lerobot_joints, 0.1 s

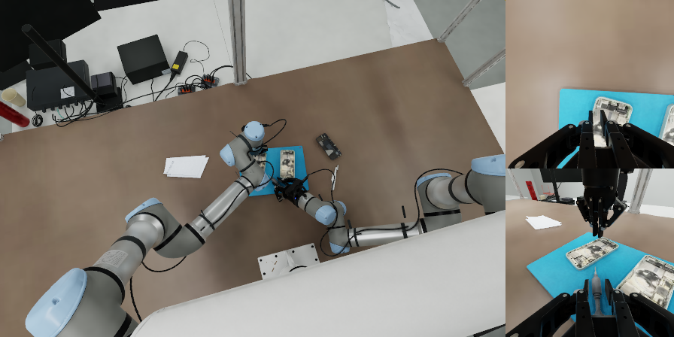R joints 12 -60 77 -20 52 40, 420 -47 32, 74 41 -53, 49 -87 0, 30. L joints -38 -150 -58 -103 -111 -57, 578 28 40, 5 0 -100, -11 -99 -1, 16. Camera 137 165 1337, 28 -9 -96, -26 -97 1
{"right_j1.pos": 12.2, "right_j2.pos": -60.0, "right_j3.pos": 76.6, "right_j4.pos": -20.2, "right_j5.pos": 51.9, "right_j6.pos": 39.9, "right_grip.pos": 35, "left_j1.pos": -38.5, "left_j2.pos": -150.4, "left_j3.pos": -58.0, "left_j4.pos": -102.8, "left_j5.pos": -111.3, "left_j6.pos": -57.0, "left_grip.pos": 18}

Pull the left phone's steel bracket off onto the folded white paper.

{"right_j1.pos": 12.4, "right_j2.pos": -60.9, "right_j3.pos": 79.8, "right_j4.pos": -22.4, "right_j5.pos": 52.1, "right_j6.pos": 39.9, "right_grip.pos": 34, "left_j1.pos": -38.5, "left_j2.pos": -150.4, "left_j3.pos": -58.0, "left_j4.pos": -102.8, "left_j5.pos": -111.4, "left_j6.pos": -57.1, "left_grip.pos": 18}
